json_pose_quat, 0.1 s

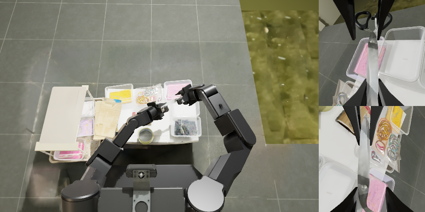R 535 -165 186, 17 65 -74, 77 38 50, 35. L 499 -92 165, 60 -67 -43, -78 -38 -50, 13. Camera 19 -44 1311, 38 -1 -92, 0 -100 1
{"right": {"position": [0.535, -0.165, 0.186], "rotation": [0.082, -0.433, -0.827, -0.348], "gripper": 0.035}, "left": {"position": [0.499, -0.092, 0.165], "rotation": [0.068, 0.641, -0.551, 0.530], "gripper": 0.013}}

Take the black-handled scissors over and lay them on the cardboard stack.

{"right": {"position": [0.532, -0.172, 0.190], "rotation": [0.084, -0.435, -0.826, -0.348], "gripper": 0.036}, "left": {"position": [0.501, -0.087, 0.165], "rotation": [0.066, 0.642, -0.547, 0.533], "gripper": 0.000}}
